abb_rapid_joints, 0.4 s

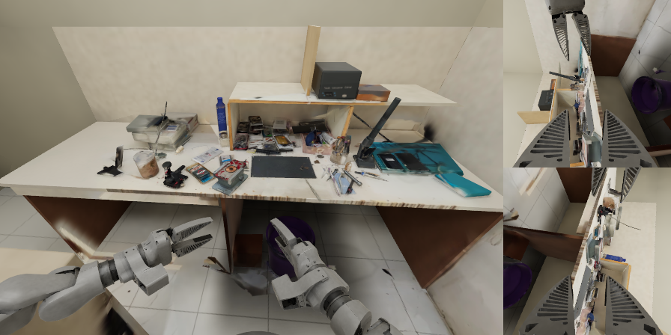R joints -67 -58 -56 -140 -79 -47 12, 430 -52 118, 89 35 -28, 21 23 95, 61. L joints 80 64 3 -99 52 -36 24, 442 161 112, 60 -78 -17, -13 12 -98, 61. Base. Camera 52 25 633, 81 0 -59, 0 -100 0
T_ROB_R: MoveAbsJ [-66.6,-58.3,-55.8,-140.2,-79.4,-47.2,12.3], vmax, fine, tool0;
T_ROB_R: g_MoveTo 60.6;
T_ROB_L: MoveAbsJ [79.6,64.0,3.3,-99.4,52.0,-36.4,24.2], vmax, fine, tool0;
T_ROB_L: g_MoveTo 61.1;
Set_base [0.0,0.0,0.0];

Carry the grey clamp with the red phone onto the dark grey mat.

Set_base [20.3,-1.4,0.6];
